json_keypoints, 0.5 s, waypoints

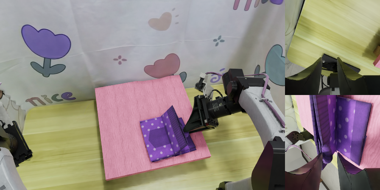R 228 -145 167, 14 76 -63, 7 -64 -76, 25. L 175 342 256, 34 22 -92, 43 -90 -5, 26. Camera -50 53 834, 54 -9 -84, -16 -99 0
{"right": {"points": [211.3, -236.1, 242.7, 226.9, -130.0, 184.2, 230.1, -159.0, 149.9]}, "left": {"points": [133.8, 315.9, 365.5, 184.4, 321.1, 254.4, 164.9, 362.3, 256.9]}}

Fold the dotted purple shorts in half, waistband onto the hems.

{"right": {"points": [190.2, -260.2, 276.7, 221.9, -155.6, 221.9, 220.8, -184.4, 185.9]}, "left": {"points": [133.9, 316.0, 365.5, 184.3, 321.1, 254.4, 164.9, 362.3, 256.9]}}
